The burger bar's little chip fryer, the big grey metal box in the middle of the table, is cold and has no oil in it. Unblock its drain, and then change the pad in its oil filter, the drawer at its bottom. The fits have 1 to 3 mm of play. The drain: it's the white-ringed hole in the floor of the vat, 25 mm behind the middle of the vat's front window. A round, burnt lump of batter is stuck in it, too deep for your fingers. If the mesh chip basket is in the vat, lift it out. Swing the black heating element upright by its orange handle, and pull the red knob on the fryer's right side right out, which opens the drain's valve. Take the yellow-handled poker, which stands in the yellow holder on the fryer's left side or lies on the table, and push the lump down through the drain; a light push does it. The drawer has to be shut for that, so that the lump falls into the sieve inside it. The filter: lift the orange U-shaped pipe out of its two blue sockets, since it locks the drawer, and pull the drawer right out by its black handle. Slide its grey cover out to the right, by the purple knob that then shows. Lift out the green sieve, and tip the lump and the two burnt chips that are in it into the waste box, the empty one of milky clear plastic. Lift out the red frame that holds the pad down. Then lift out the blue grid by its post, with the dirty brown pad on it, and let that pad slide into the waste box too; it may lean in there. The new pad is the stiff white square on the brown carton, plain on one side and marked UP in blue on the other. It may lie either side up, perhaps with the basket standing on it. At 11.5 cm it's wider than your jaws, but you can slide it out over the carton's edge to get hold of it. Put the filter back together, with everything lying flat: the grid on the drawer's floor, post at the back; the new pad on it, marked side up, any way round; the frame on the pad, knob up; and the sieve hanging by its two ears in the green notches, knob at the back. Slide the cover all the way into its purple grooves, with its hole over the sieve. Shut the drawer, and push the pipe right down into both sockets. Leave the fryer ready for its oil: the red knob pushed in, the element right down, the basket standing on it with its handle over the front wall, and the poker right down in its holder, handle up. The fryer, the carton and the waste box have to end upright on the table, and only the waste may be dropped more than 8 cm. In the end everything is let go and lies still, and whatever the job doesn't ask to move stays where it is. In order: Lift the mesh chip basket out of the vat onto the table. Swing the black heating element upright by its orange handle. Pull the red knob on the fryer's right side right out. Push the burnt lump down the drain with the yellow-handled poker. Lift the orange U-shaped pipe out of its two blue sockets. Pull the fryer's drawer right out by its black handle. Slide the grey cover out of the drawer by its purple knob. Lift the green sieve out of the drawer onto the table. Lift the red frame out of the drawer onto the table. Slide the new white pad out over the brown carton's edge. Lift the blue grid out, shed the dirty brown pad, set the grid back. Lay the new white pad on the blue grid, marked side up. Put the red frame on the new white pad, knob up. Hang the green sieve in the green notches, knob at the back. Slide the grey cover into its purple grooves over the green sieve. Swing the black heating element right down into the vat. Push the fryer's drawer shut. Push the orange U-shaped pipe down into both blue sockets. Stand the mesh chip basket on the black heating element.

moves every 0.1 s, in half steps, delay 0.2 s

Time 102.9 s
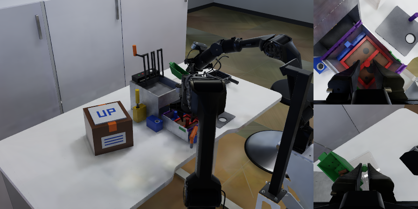C531 R537664596451568555587535535014 L531680514503592538600499495030

R503476500528506546490 L500506500
R506476499528506546490 L500506497
R507476500528506543490 L500506497
R508472499528504543490 L500504497
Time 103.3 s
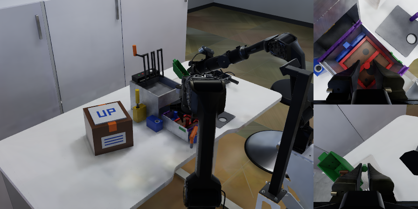C531 R538664596440548564579550536014 L531681515503592539600499495030

R510474497528502546490
R511482496526502545490 L500500500500502500477
R513490492526500542490 L500498500500502500477
R512492491520500533490 L500498500500502500488
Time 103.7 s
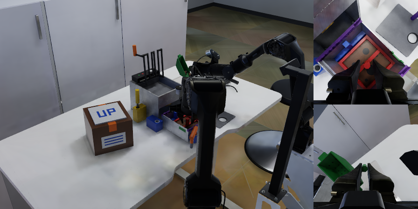C531 R539661596434523571566562542014 L531682514503592539600499495025

R512492491516500525490 L500498500500500500494
R508494493509500514490 L500472500500500500494
R505498496505500506490 L501448498498500499494
R504502498 L501424498
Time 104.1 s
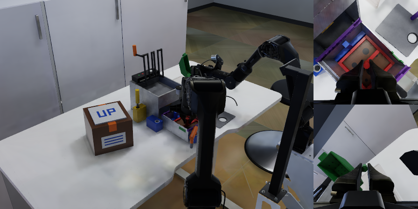C531 R540660595431504573555568548014 L531682514503592539600499495014

R504504498 L502406501
R504506498 L500414500
R504504498 L500428497
R501504498 L498450499
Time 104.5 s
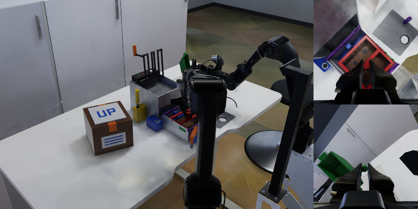C531 R541659595431502573554568549014 L532673514504593537600498494014

L497466500
L472478484503500502490
L448482466502502501490
L450482467
